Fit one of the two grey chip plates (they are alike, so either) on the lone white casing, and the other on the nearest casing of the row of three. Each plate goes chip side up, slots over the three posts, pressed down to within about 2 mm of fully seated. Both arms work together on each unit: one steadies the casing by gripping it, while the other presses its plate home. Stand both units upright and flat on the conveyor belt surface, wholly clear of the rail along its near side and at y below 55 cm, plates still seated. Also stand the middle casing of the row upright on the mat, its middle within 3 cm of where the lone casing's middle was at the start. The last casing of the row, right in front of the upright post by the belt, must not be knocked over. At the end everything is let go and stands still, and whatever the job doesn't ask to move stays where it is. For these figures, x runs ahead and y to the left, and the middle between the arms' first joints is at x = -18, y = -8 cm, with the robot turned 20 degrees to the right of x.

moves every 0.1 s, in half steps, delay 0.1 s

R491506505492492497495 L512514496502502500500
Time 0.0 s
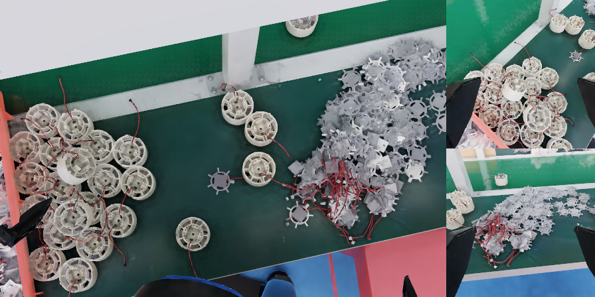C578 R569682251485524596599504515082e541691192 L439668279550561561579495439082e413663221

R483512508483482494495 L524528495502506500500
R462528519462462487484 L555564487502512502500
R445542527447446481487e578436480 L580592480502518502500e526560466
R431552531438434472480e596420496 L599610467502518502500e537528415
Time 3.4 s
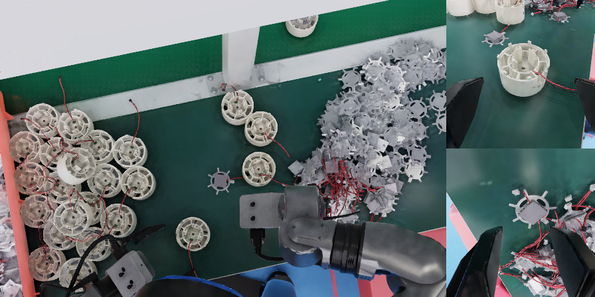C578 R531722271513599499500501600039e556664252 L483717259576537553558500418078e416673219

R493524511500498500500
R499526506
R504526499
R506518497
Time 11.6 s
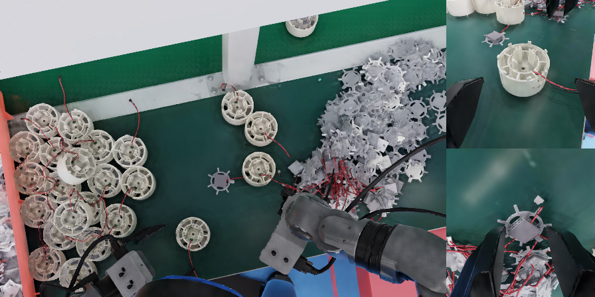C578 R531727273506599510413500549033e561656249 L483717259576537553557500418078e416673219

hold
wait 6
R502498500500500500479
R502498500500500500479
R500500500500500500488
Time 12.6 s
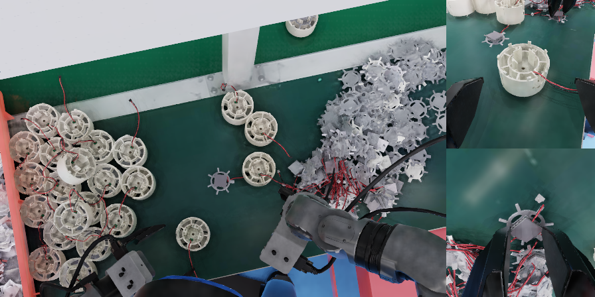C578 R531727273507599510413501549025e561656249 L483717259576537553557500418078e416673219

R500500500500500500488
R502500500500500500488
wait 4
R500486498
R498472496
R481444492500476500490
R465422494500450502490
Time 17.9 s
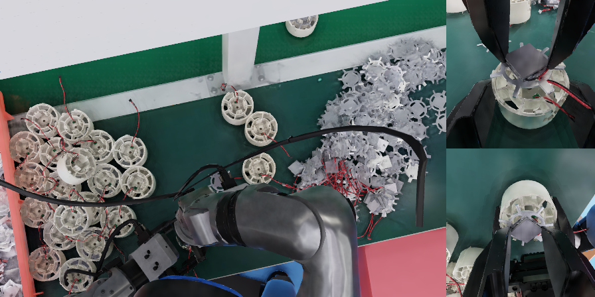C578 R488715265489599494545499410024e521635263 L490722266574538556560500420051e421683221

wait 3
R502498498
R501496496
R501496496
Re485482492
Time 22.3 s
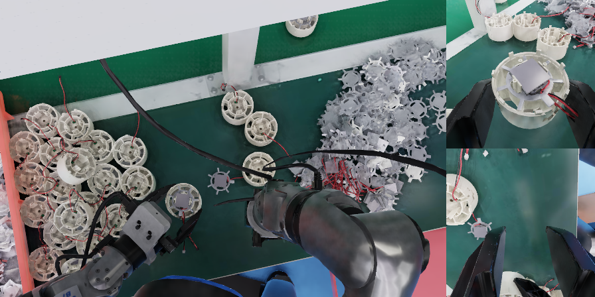C578 R515709270495600500488500401033e532623257 L486708281560537571577500436051e421683227

R520502530490620481500 L429506640491420505490
R494500529486618486500 L415522638489424506490
R482500529485620490500 L409524637491428505490e571540567
R474500532485622492500e479544523 L401526636491430505490e567526568
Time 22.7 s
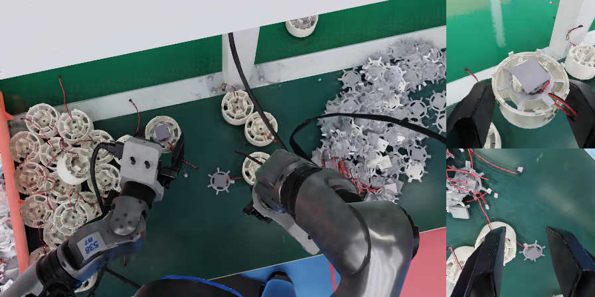C578 R518709275505600495426500433033e531628260 L476707307522540589597498477051e432694239

R466500535483622494500e489550522 L397524636493432505490
R456498534482622500500 L396526628495438505490
R450496537484620504500 L400530618496442502490
R454498538485620506504e517536510 L416536600496450502490
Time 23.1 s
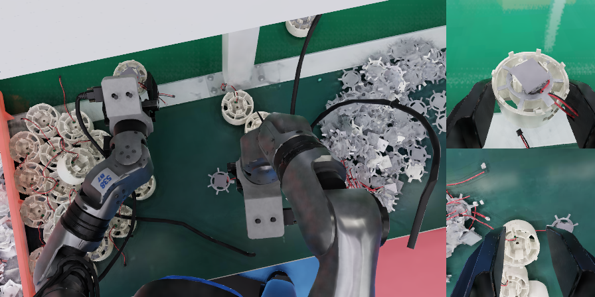C578 R512711281502598482400502499033e528636263 L461712330487544589599499515051e444696252

R459502540485618508500e531536506 L430542584498458500490
R460504533487602510500 L454550552498474502490
R459504529491586509500 L471554528500488502490
R474514517497552506500 L490536513
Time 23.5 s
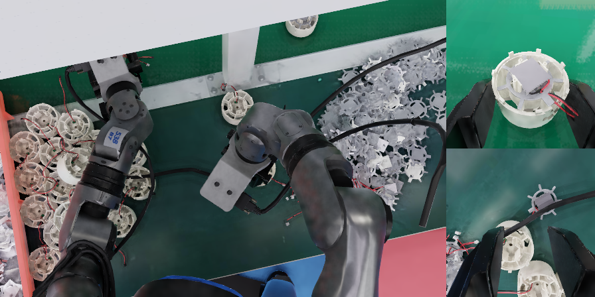C578 R505712286485596478421502561036e530642265 L451721342468547582593500536051e452692262

R482522504498524502500 L498516512
R488516500500506502500e506518501 L503506508
R494506503e510512501 L504506503
R497496506 L506506501
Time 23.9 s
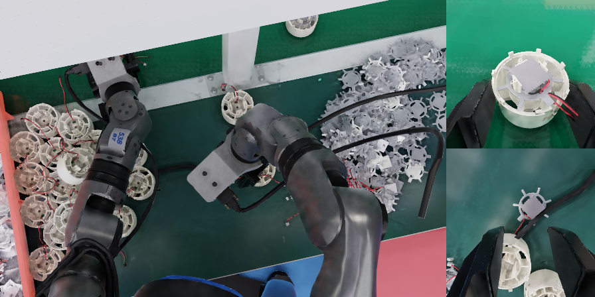C578 R503716287480596479432502573036e530644265 L449724344467544584593499538051e454691264

R499496504 L506504501
R498496502 L506504499
R498496502 L506504499
L506504499
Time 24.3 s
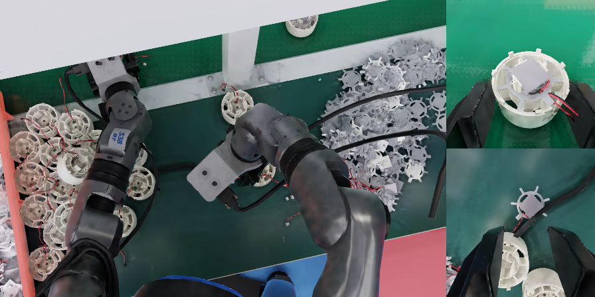C578 R502716287480596479432501573036e531645265 L449724344466544584593499538051e454691264

R499498504 L506504499
L506504499
L506504499
L504504499
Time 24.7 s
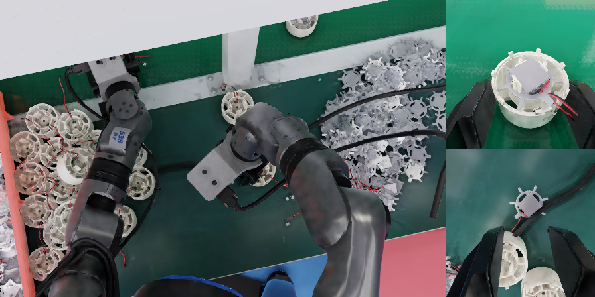C578 R502715287479596480432501573036e531645265 L449724344466544583593500537051e454691264

L504504499
R498504498 L504504499500500500520
R494508499 L504504499500500500520
R488518498 L505480491504506499513
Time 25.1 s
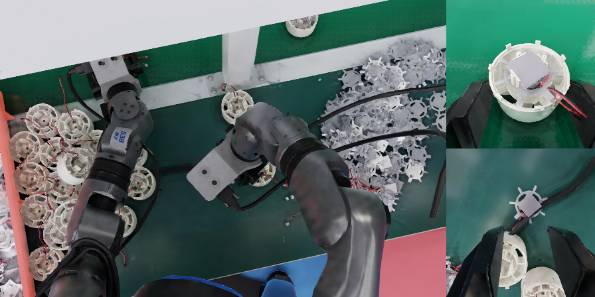C578 R502715287479596480432501573036e531645265 L450726343467547582593501537063e454691263

R484528498 L506460485506512499500
R486534498 L531434460506532497500
R488536498 L549412441508548497500
R492534497 L575406424510560497500
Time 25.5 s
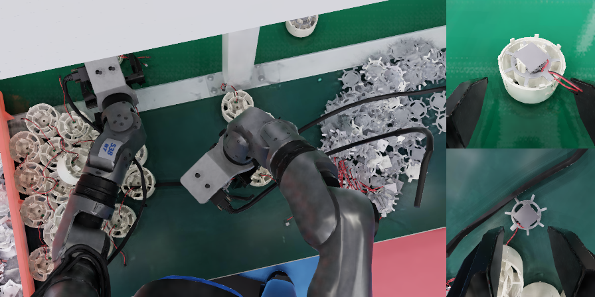C578 R499720286479596479432501573036e529648265 L451722337477547585597502525070e447694257

R496532497 L598414415512564496500
R500526498 L596430419513558494500
R499522496 L587442424513552494500
R500516498 L562458448509536495500
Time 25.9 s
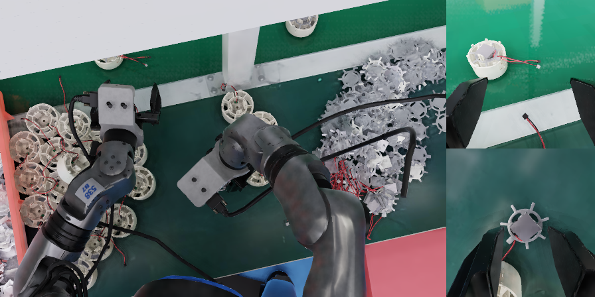C578 R498725286479596479432501573036e527652265 L465710323509543590599501490070e436695247

R500514498 L540468465507524495500
R502508498500498498496 L518480484504512498500
R502506498 L505488493
R501504496 L498494500e503504496
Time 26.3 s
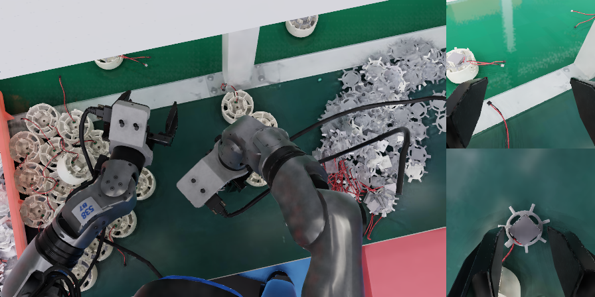C578 R498726286479596480432501573034e527654265 L472706316523540589597500475070e433694244

R502504498 L496492502e505506495
R501504496e508508499 L493490505
R500504498 L489490506504496499500
L492494503
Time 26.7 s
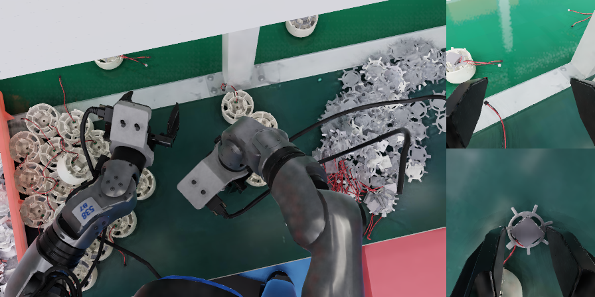C578 R498727285480596479431501572033e527654265 L473706316524540588597500474070e434694244

L496496502
hold
hold
hold
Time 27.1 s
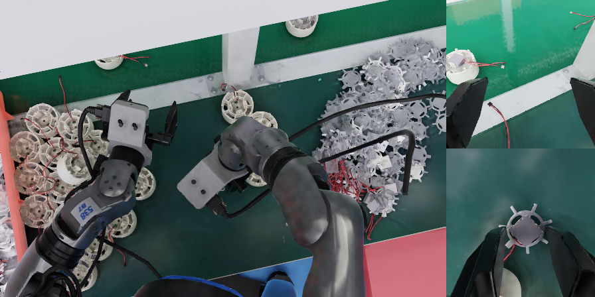C578 R498727286480596479431501572033e528655265 L472705316523540589597500475070e434694244

R500500500500502500479
R502500500500502500479
R502500500500500500488
R502500500500500500488
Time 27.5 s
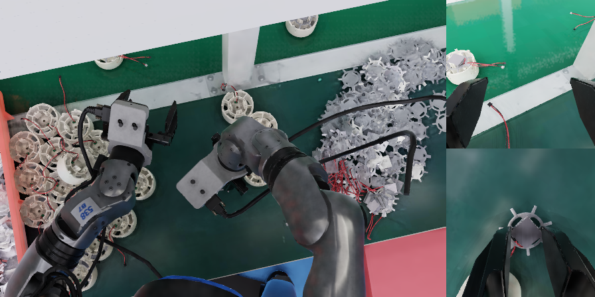C578 R498727286480596479431501573024e528654265 L472705317523539589597500475070e434695244

R500500500500500500488
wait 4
R502484500500510500490
R502470500500520500490
R504434499500548502490 L513504488500506500500
R500406500498570502490 L523508479502514500500
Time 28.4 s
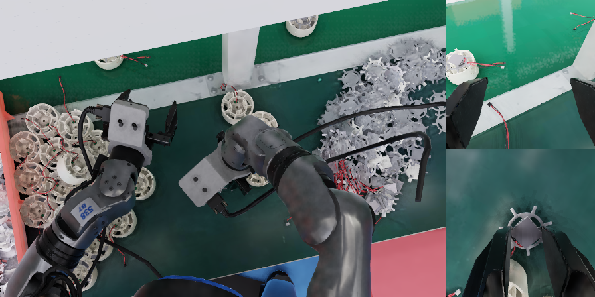C578 R500723286479596482438501578024e530650265 L472705316523539589597500475070e434695243

R520406497496594502490 L556520452502530500500
R533424494494608503490 L580528433504542499500
R556456499494616501490e565466469 L598532417504552499500
R564480500494616501490e563492474 L606532412504556498500
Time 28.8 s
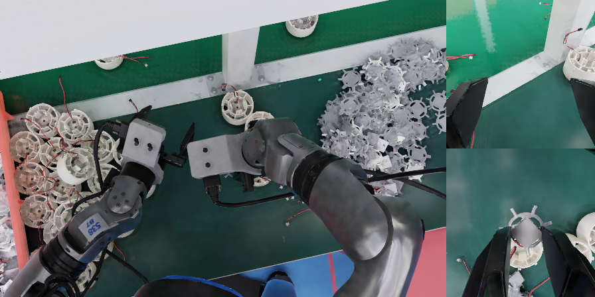C578 R505707289472596499492499600024e538635261 L482709308539539584591499458070e433695240

R555508503496592501490 L607534410504558498505
R538524501498566500490 L605536410504556498505
R516530500498534500490 L588538418502548500500
R504522501500514502490 L576532430500540500500
